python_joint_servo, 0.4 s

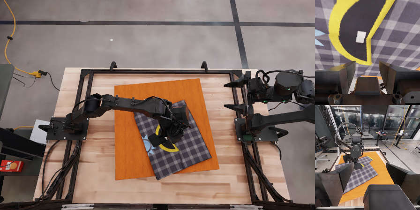R joints -3 35 64 -47 4 1, 25 -240 374, 12 94 -33, 99 -13 0, 80. L joints -2 129 117 -60 24 51, -93 -47 134, -43 -27 -86, 53 -85 1, 41. Camera -307 19 1024, 41 0 -91, 1 -100 0
right.servo_j([-0.051, 0.609, 1.110, -0.828, 0.076, 0.022])
right.gripper.move(0.080)
left.servo_j([-0.041, 2.247, 2.040, -1.040, 0.427, 0.895])
left.gripper.move(0.041)

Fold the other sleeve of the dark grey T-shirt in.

left.servo_j([-0.043, 2.246, 2.001, -1.003, 0.427, 0.897])
left.gripper.move(0.042)
